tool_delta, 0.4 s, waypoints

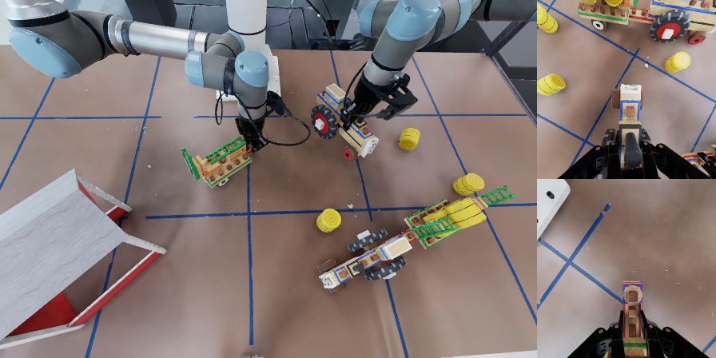R -28 647 426, -4 100 -3, 65 0 -76, 31. L 276 529 440, 0 100 0, -84 0 -54, 32. Camera 700, 4 90 42, 100 -5 0

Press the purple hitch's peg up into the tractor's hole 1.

R500500493500507500490 L500500500500500500490
